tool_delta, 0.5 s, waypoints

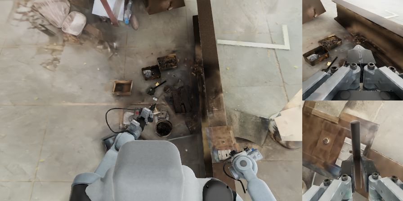R 431 1217 250, 20 92 33, 50 20 -85, 11. L 10 1168 536, 51 26 82, 85 1 -53, 0. Camera 1315, -1 90 43, 100 1 0

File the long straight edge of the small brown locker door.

R556428513529548479489 L487652538469500508500
